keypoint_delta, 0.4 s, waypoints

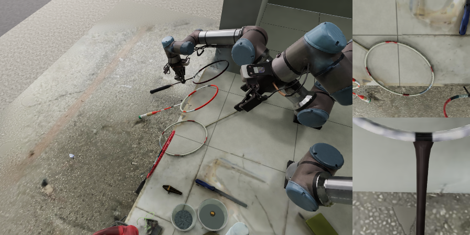R 46 1081 1162, 31 95 -10, -39 3 -92, 8. L 208 565 522, -44 88 21, -39 2 -92, 88. Camera 1007, 0 79 62, 100 0 0

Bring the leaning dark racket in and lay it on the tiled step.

R548371428519492503520497521
